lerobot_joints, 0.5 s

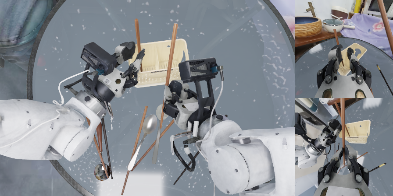R joints 28 -64 -50 -126 65 21 -38, 398 3 227, 63 54 -56, 34 -84 -43, 5. L joints 0 -60 52 -97 -24 21 65, 490 81 199, 84 -54 -4, -53 -84 10, 15. Camera 212 30 943, 22 2 -97, 10 -100 0
{"right_j1.pos": 28.5, "right_j2.pos": -63.6, "right_j3.pos": -50.4, "right_j4.pos": -125.9, "right_j5.pos": 64.6, "right_j6.pos": 21.1, "right_j7.pos": -37.6, "right_grip.pos": 4, "left_j1.pos": 0.3, "left_j2.pos": -59.7, "left_j3.pos": 52.3, "left_j4.pos": -97.3, "left_j5.pos": -23.6, "left_j6.pos": 21.4, "left_j7.pos": 64.7, "left_grip.pos": 12}

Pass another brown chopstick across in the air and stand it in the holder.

{"right_j1.pos": 29.8, "right_j2.pos": -62.2, "right_j3.pos": -54.4, "right_j4.pos": -117.8, "right_j5.pos": 42.3, "right_j6.pos": 8.8, "right_j7.pos": -35.0, "right_grip.pos": 0, "left_j1.pos": -8.3, "left_j2.pos": -53.2, "left_j3.pos": 56.2, "left_j4.pos": -109.2, "left_j5.pos": -21.7, "left_j6.pos": 23.7, "left_j7.pos": 61.7, "left_grip.pos": 13}
